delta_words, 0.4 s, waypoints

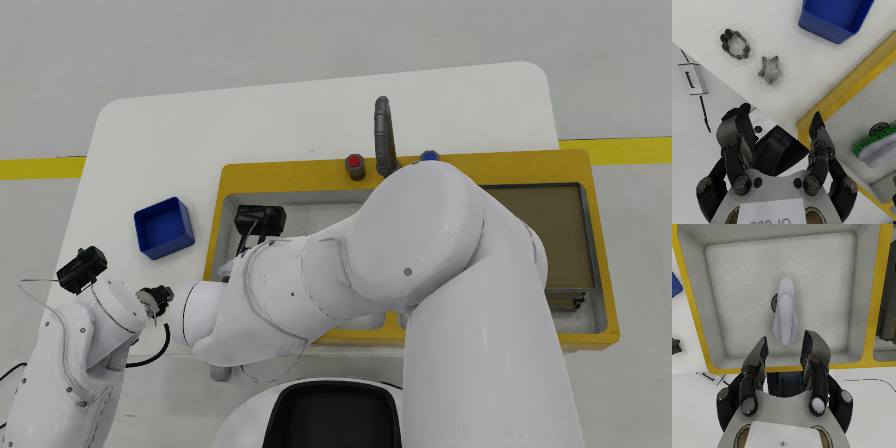R -210 754 268, 6 87 49, 99 0 -11, 47. L -449 762 229, -27 91 33, 77 -1 64, 76. Camera 867, -16 89 42, 99 17 0

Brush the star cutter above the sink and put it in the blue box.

R up 1 away 2 tipaway 0 open 1 L left 16 down 14 near 7 tipnear 1 ccw 3 open 1
